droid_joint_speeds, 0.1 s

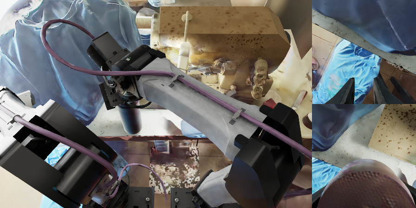R joints 48 83 74 -54 9 23, 253 109 220, 41 22 -88, 40 -92 -4, 71. L joints 59 82 58 -49 10 28, 178 374 137, 29 16 -94, 49 -87 0, 22. Camera -80 0 714, 52 4 -85, 3 -100 -2

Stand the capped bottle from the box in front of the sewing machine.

[0.01, 0.00, -0.11, 0.10, 0.00, 0.01, 0.49, 0.00, 0.00, 0.00, 0.00, 0.00, 0.00, 0.76]
